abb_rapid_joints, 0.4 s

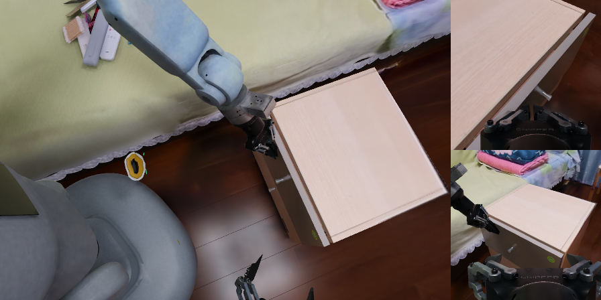R joints -112 77 71 137 19 -33 -38, 301 -318 493, 79 23 -57, 27 -96 -2, 103. L joints 154 78 -80 -77 -88 13 5, 494 -134 325, 16 -56 -81, -96 -28 1, 7. Camera 254 -193 1067, 20 21 -96, 74 -67 1
T_ROB_R: MoveAbsJ [-112.3,77.3,70.8,136.7,18.8,-32.7,-37.9], vmax, fine, tool0;
T_ROB_R: g_MoveTo 103.4;
T_ROB_L: MoveAbsJ [154.4,77.9,-80.4,-77.5,-88.0,12.7,4.9], vmax, fine, tool0;
T_ROB_L: g_MoveTo 7.1;

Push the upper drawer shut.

T_ROB_L: MoveAbsJ [154.6,78.5,-80.7,-75.8,-87.8,12.9,5.8], vmax, fine, tool0;
T_ROB_L: g_MoveTo 7.9;
